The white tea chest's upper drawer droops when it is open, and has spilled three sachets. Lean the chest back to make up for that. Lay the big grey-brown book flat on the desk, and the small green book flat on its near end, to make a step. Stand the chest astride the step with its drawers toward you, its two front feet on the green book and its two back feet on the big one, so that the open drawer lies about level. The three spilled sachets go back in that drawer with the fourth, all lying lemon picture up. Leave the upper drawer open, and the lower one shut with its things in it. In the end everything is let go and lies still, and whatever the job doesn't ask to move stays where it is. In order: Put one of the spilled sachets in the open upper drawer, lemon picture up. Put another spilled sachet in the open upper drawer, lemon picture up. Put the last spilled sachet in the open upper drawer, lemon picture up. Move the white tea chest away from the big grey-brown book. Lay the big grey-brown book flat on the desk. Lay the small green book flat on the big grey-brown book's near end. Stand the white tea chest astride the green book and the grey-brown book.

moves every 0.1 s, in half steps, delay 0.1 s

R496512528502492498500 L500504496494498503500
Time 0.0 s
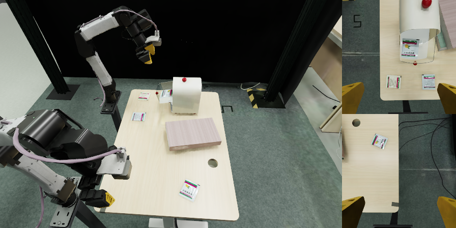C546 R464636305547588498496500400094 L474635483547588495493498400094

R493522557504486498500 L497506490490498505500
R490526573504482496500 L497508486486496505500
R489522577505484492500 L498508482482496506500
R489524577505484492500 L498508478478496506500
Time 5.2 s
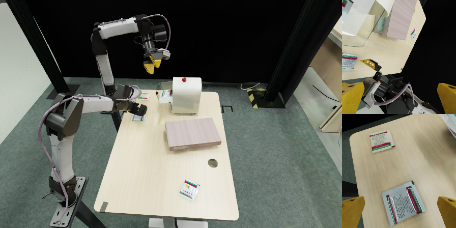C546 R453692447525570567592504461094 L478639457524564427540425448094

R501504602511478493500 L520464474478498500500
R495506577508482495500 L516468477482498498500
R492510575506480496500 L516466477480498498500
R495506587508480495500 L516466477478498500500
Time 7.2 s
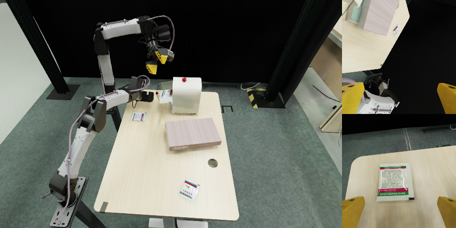C546 R457700481513565575599500483094 L484632450526548416550419469094

R485500513502494500500 L503482490494504495500
R485500513504494500500 L501484492496504494500
R487502511 L501488494
R493502507 L500494498
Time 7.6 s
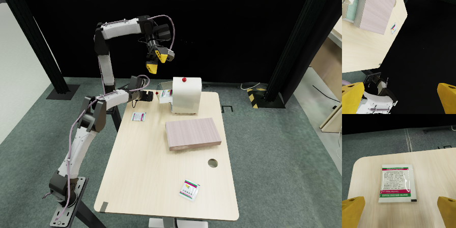C546 R455700482511564576599500485094 L485630449525545415548417470094

R499500506
R502494504
R504492502
R502494502
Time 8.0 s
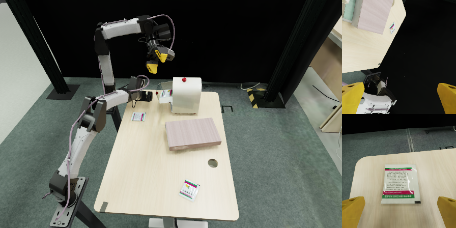C546 R455700483511564576599500486094 L485630449525545414547417470094

R502496500
R502496500
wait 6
R500516504
R501532506
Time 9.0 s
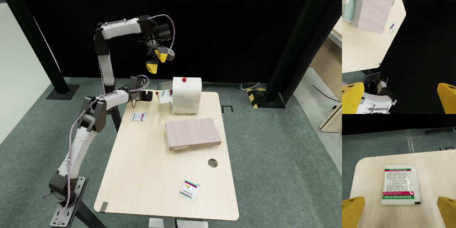C546 R455700483511563577599500486094 L484630449525545414547417470094

R501542508
R496554504
R496550504
R496538504
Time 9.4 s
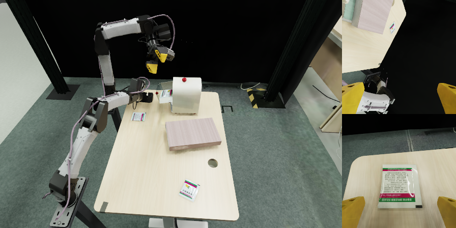C546 R455705484511563577599500486094 L484630449525545414547417470094

R497528506
R495524506
R495526506
R495530506
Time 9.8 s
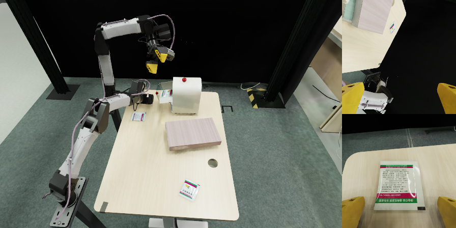C546 R455708485511563577599500486094 L484630449525545414547417470094

R494528504
R494522503
R494514503
R496510502
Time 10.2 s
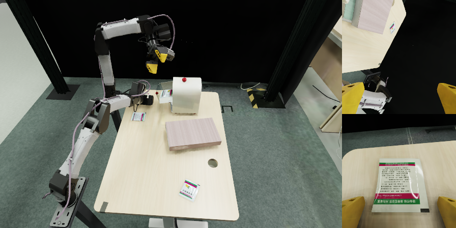C546 R455710485511563577599500486094 L484630449525545414547417470094

R496510502
R496512500
R498510498
R500508498
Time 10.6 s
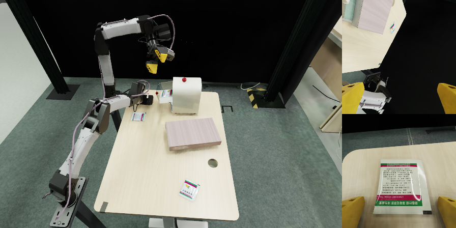C546 R454710486510563577599500487094 L484630449525545414547417470094

R502508498
R502508498
R500508498
R500508498
R500508498
R500506498
R500506498
R500506498
R500506498
R500506496
R500506496
R498506496
R500506496
R500506496
R500506496
R500506496
R500506496
R500506496
R500506496498500500495
R500506496498498500495
R500506496498498502494
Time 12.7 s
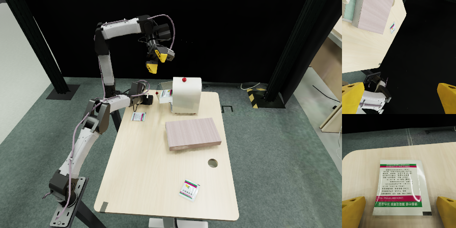C546 R455710486511563577599500486089 L484630449525545414547417470094

R498506496498498502494
R498506498498498502494
R498506498498498502494
R498504498498498500494
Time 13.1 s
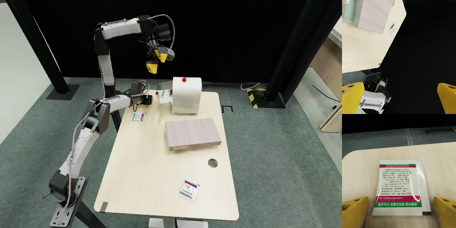C546 R455710486511562577599500486081 L484630449525545414547417470094

R498504498498498500494
R498504498498498500494
R498504498498498500494
R498504498498498500494
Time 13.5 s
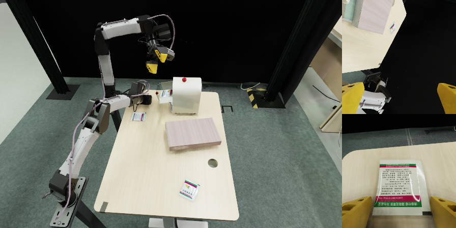C546 R455710486511563577599500486072 L484630449525545414547417470094

R498504498498498500494
R498504498498498500494
R498504498498498500494
R498504498498498500495
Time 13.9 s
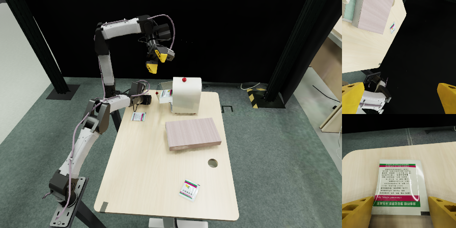C546 R455710486511563577599500486068 L484630449525545414547417470094

R498504498498498500507
R498504498
R498504498
hold
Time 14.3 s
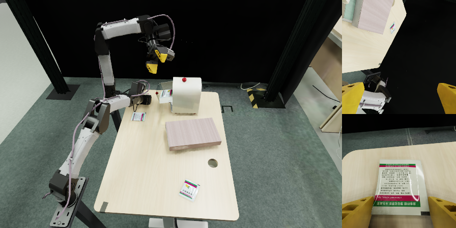C546 R455710486511563577599500486068 L484630449525545414547417470094

hold
R500472500
R500442500
R500424500
R503406492510500495500
R504388482515500489500
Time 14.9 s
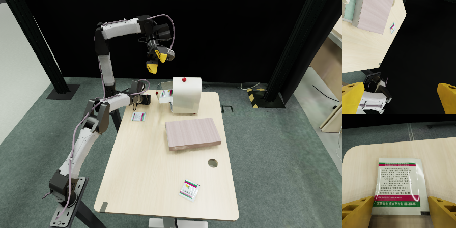C546 R453710483509568573599501487068 L484630449525545414547417470094

R507382459521500482500
R512374447528498474500
R513368445529498469500
R523364440529498465500 L500518500
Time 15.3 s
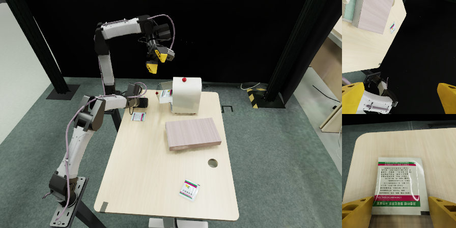C546 R450707473510566575599497490068 L484630449525545414547417470094

R529366437531498463500 L500538500
R528370431531500463500 L498556500
R526386458526500470500 L492540499
R528386457525500468500 L488536497
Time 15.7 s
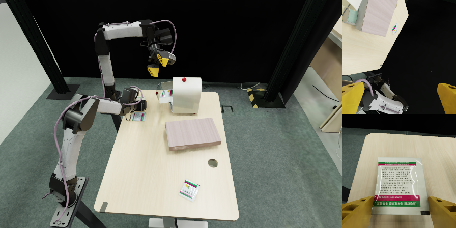C546 R451700461515559580599486492068 L486638449524546414549418470094

R530382451531500463500 L488540497
R533380437531500461500 L486550497
R539374434532498457500 L486534497
R539372436534496455500 L488514497
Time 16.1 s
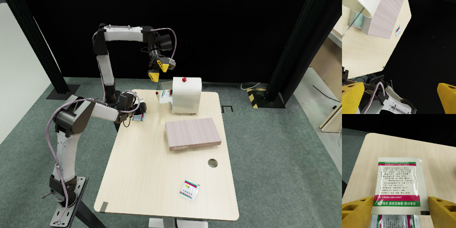C546 R454695450521549585596474491068 L486646449524546414549418470094

R534382447531496459500 L490498497
R536384449530494457500 L490496497
R538382447532494453500 L490496497
R532390457529494459500 L490496497
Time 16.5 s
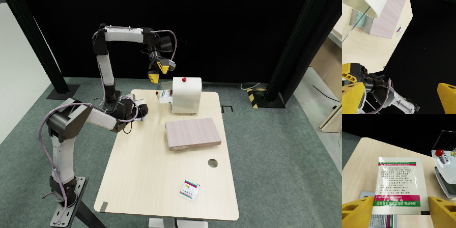C546 R459686439527535590590457490068 L485646449525546414548418470094

R539386459528494457500 L490496497
R543380460534492453500 L494498499
R535390469529494459500
R539392469528494457500
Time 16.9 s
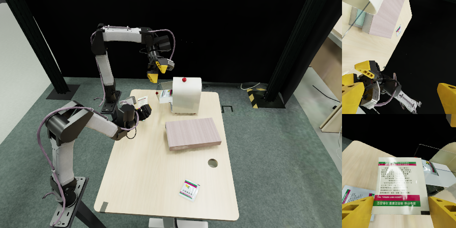C546 R466680434529523593583446487068 L484645449525545415547417470094

R544386470532494453500
R560380475534492447500
R568396478530494447500
R550418494523494460500
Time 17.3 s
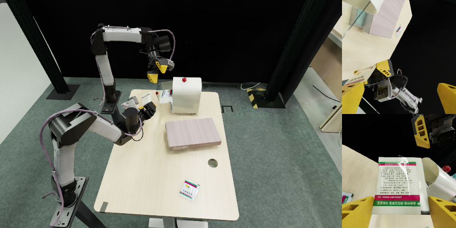C546 R474669429529505596572433482068 L484645449525545415547417470094

R551414506523494460500
R553404510527494460500
R559400509526496458500
R542416502521498468500
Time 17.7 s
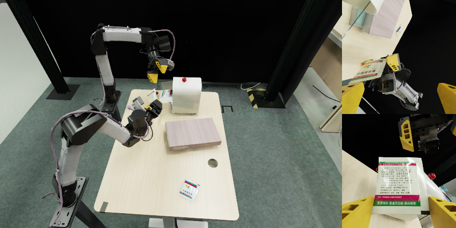C546 R482665431525494597562425479068 L484645449525545415547417470094

R532422503520498470500
R531420505520498472500
R536420503520500472500
R534422499518502474500
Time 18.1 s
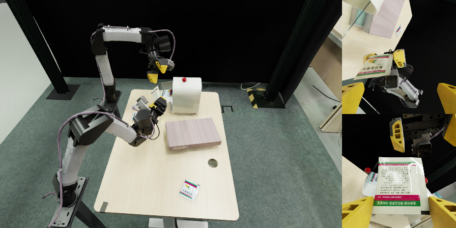C546 R486662432521488597557421477068 L484645449525545415547417470094

R530424499518502476500
R526426500518502476500
R524426498516502477500
R526428496516504477500
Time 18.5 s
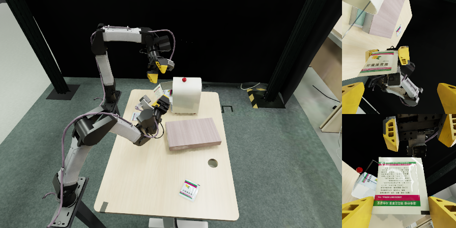C546 R489661433520485597554420476068 L484645449525545415547417470094

R526426496516504477500
R522430494516504481500
R515434493515504483500
R511434493515504483500
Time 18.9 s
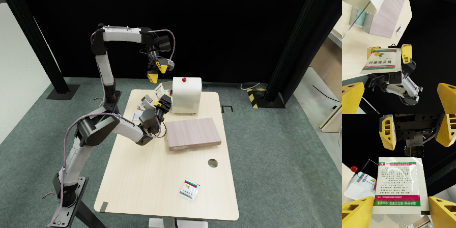C546 R490660434519483597552418476068 L484645449525545415547417470094

R511434493515504485500
R511434493515506485500
R513434493513506485500
R511444493511506489500
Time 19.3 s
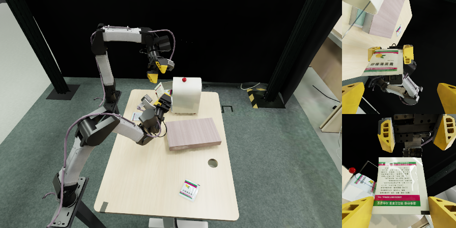C546 R491657434518480596550417474068 L484645449525545415547417470094

R507456491507504491500
R503466494505504494500
R502470496506504496500
R500472496506502496500
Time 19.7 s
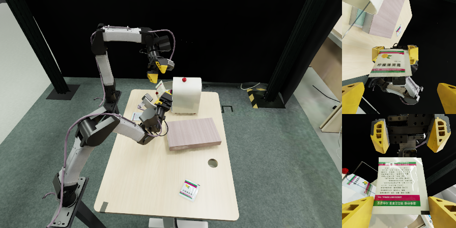C546 R492654433519478596547417471068 L484645449525545415547417470094

R500474498
R498484500
R500494500
hold
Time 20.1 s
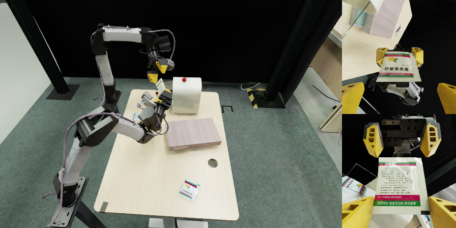C546 R492651433519476595545416470068 L484645449525545415547417470094

R500504500
hold
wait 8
L503506488502498498500
L504510478504496496500
